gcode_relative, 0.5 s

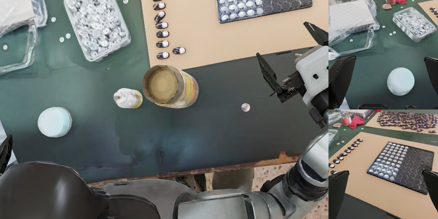R 240 -272 163, 87 40 -29, 40 -91 -6, 82. L 165 300 186, 86 -24 -44, -29 -96 -4, 82. Camera 131 -218 767, 5 26 -96, -14 -95 -27

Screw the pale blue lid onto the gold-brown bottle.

T2 G91 G1 X-3.6 Y-17.8 Z-65.7 A3.6 B3.9 C1.0 S81.8
